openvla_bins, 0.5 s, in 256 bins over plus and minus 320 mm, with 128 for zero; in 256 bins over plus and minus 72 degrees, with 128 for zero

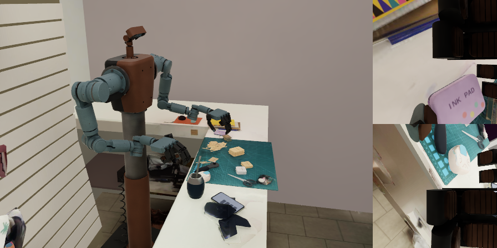R -34 182 1736, 35 85 39, -36 -26 90, 83, tips -75 -62 116, -96 -156 118, -74 -170 114, -14 -81 61, 6 -92 53. L 228 47 2284, 3 94 33, 91 11 -40, 74, tips -71 67 112, -92 160 115, -63 161 113, -12 82 61, 8 92 52. Camera 855, 0 -94 -34

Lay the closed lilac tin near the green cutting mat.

128 128 128 128 128 128 150 128 128 128 128 128 128 128 128 128 128 128 128 128 128 128 128 119 125 128 128 128 109 128 128 128 128 128 128 128 128 128 128 128 128 128 128 128
